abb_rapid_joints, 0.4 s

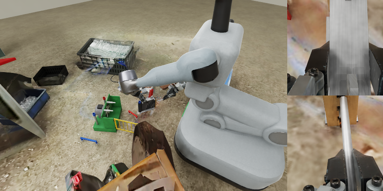R joints -69 38 -31 81 28 22 -3, 269 -159 64, 53 63 -58, 76 -64 0, 8. L joints -2 -75 88 -55 -28 -17 50, 374 -29 108, -36 -44 -82, -77 63 0, 29. Camera -36 773 1090, 34 -62 -71, -88 -48 0
T_ROB_R: MoveAbsJ [-68.7,37.8,-30.6,81.1,28.5,21.6,-3.2], vmax, fine, tool0;
T_ROB_R: g_MoveTo 8.4;
T_ROB_L: MoveAbsJ [-2.4,-74.6,88.4,-55.4,-27.8,-16.6,50.2], vmax, fine, tool0;
T_ROB_L: g_MoveTo 29.0;

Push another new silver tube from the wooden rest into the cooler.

T_ROB_R: MoveAbsJ [-68.3,38.3,-30.6,81.2,28.4,20.8,-3.1], vmax, fine, tool0;
T_ROB_R: g_MoveTo 1.8;
T_ROB_L: g_MoveTo 0.0;
